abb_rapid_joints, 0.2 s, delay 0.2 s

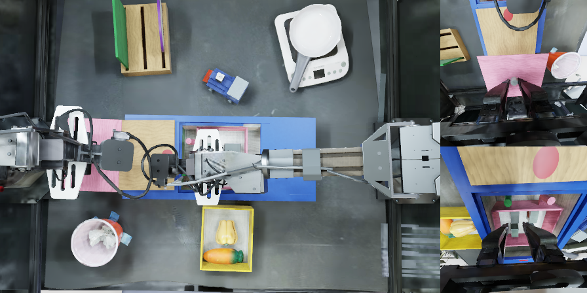R joints 1 29 -12 1 74 3, -18 6 69, -1 -3 -100, 100 -1 -1, 31. L joints 1 -24 31 0 82 2, 7 245 193, 0 -3 -100, -100 4 0, 15. Camera -17 -1 848, 6 -1 -100, 0 -100 1
T_ROB_R: MoveAbsJ [1.0,28.8,-12.1,0.8,73.6,2.7], vmax, fine, tool0;
T_ROB_R: g_MoveTo 30.9;
T_ROB_L: MoveAbsJ [1.2,-24.5,30.8,0.4,82.1,2.3], vmax, fine, tool0;
T_ROB_L: g_MoveTo 15.4;

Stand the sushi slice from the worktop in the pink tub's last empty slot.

T_ROB_R: MoveAbsJ [0.5,11.2,-3.0,0.7,79.3,2.3], vmax, fine, tool0;
T_ROB_R: g_MoveTo 30.6;
T_ROB_L: MoveAbsJ [1.5,-23.3,31.1,0.5,82.2,2.1], vmax, fine, tool0;
T_ROB_L: g_MoveTo 0.0;
